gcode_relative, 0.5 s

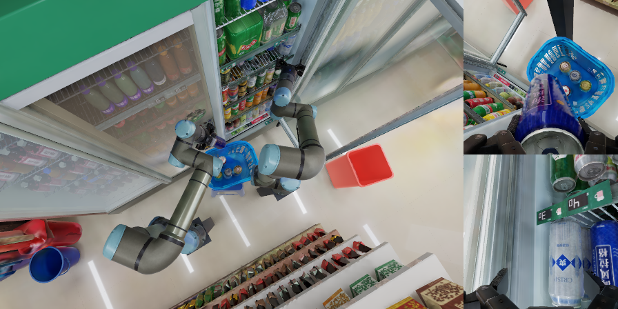R 532 -622 1314, 64 -69 -34, 73 68 0, 87. L 394 -51 1210, -1 -29 -96, -50 83 -24, 65. Camera 49 18 2397, 18 -10 -98, -50 -87 0

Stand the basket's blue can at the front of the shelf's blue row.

T1 G91 G1 X0.6 Y132.3 Z-5.5 A0.5 B8.4 C17.7 S87.6
T2 G91 G1 X-0.1 Y0.0 Z-0.5 A0.0 B0.0 C0.0 S24.4
